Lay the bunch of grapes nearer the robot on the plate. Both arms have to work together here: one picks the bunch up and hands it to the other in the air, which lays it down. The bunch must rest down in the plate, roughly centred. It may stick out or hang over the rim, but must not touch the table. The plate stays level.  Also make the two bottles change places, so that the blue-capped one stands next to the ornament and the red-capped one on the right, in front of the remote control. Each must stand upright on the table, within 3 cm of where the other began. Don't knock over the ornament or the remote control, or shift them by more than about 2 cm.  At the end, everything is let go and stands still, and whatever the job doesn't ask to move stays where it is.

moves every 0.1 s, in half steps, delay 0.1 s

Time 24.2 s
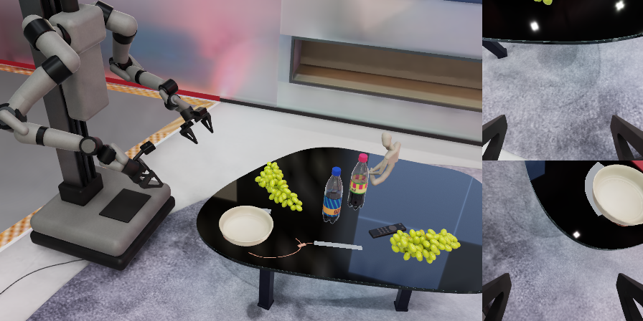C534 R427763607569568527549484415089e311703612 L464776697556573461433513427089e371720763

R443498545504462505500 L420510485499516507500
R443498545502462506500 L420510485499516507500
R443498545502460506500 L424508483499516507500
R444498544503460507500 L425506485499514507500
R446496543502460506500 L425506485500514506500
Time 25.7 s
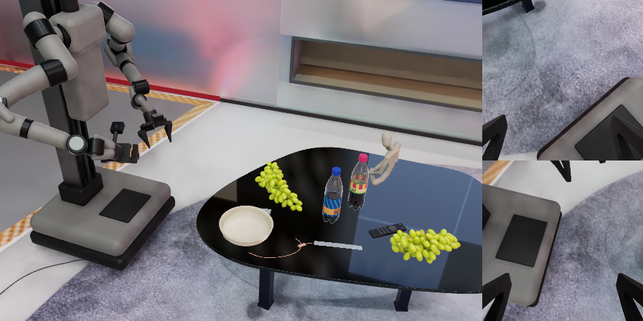C534 R396757635518567572598491484089e305687603 L418778686531577445412501452089e365708781

R497502497 L480504497501504502500
R497504497 L481502497
R499502496 L482502499500504500500e514490507
L481502497e516488508
L485502500501504502500
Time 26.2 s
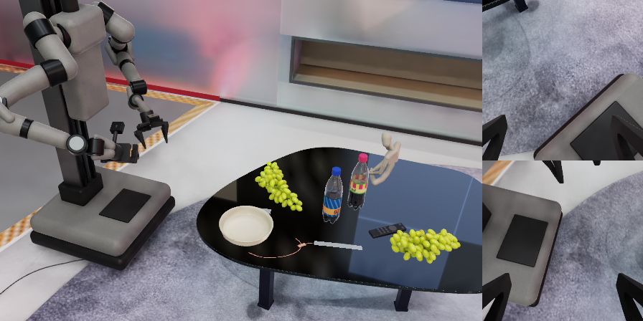C534 R396757635517567572598491485089e305687603 L414778686529577444411500455089e366707782

L494502502
L496502501
L496502500
L496502500
L496500500
L496500500
L496502500
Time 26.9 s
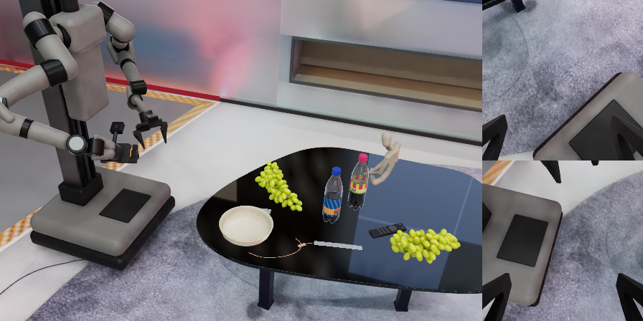C534 R396757635517567572598491485089e305687603 L413778685528578443410500456089e368706782

hold
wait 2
B505501500
B510501500
B515502500
B518502500
